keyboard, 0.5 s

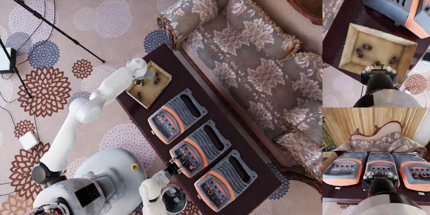R 127 1331 -25, 61 62 50, 63 1 -78, 37. L -125 1426 448, -1 100 1, -37 0 -93, 30. Camera 1447, 0 98 20, 100 0 0

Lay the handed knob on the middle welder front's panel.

R> a48 r28 w45 i2 q7 l10 z3 L> r9 x21
